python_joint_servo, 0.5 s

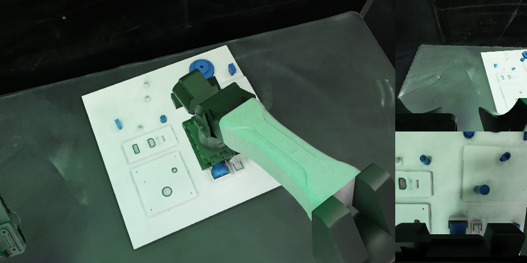R joints 18 122 99 -56 5 11, 393 -128 41, 20 -2 -98, 10 -99 4, 37. L joints 1 72 72 -41 0 0, 340 254 222, 76 1 -66, 1 -100 0, 73. Camera 157 -8 767, 40 -13 -91, -31 -95 0
right.servo_j([0.314, 2.123, 1.720, -0.975, 0.085, 0.198])
right.gripper.move(0.037)
left.servo_j([0.014, 1.265, 1.256, -0.710, 0.001, 0.000])
left.gripper.move(0.073)

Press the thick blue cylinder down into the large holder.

right.servo_j([0.309, 2.033, 1.725, -0.996, 0.085, 0.193])
